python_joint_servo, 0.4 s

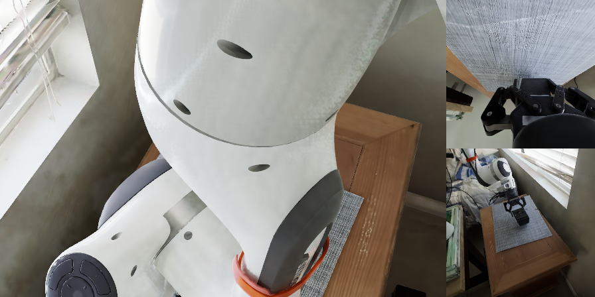R joints 36 40 -19 -130 -41 147 150, 435 27 42, -2 -58 -81, 100 -1 -2, 77. Camera 278 353 748, 20 -57 -80, -94 -33 0
arm.servo_j([0.630, 0.696, -0.326, -2.273, -0.713, 2.569, 2.617])
arm.gripper.move(0.077)

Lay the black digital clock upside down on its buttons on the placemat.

arm.servo_j([0.755, 0.811, -0.384, -2.190, -0.690, 2.465, 2.691])
arm.gripper.move(0.036)
